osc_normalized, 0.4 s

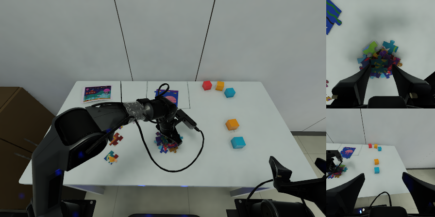R 106 -334 251, 84 -15 -51, -10 -99 13, 100. L 280 -17 33, -5 -5 -100, -81 -59 7, 55. Camera 9 0 617, 60 1 -80, 0 -100 -1

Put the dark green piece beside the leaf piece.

[0.000, 0.000, 0.000, 0.000, 0.000, 0.000, -1.00, 0.002, 0.007, -0.015, 0.000, 0.000, 0.000, -0.09]
